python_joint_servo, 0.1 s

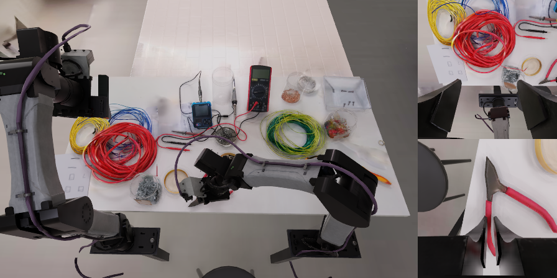R joints 64 104 62 -27 -19 -38, 132 37 21, -15 46 -88, 96 27 -2, 10. L joints 10 84 111 -87 5 11, 272 351 313, 49 1 -87, -2 -100 -2, 87. Camera -99 26 843, 49 3 -87, 2 -100 -2
right.servo_j([1.110, 1.809, 1.086, -0.468, -0.340, -0.666])
right.gripper.move(0.010)
left.servo_j([0.178, 1.469, 1.935, -1.524, 0.079, 0.185])
left.gripper.move(0.087)

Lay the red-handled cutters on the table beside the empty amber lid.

right.servo_j([1.109, 1.812, 1.094, -0.464, -0.340, -0.665])
right.gripper.move(0.000)
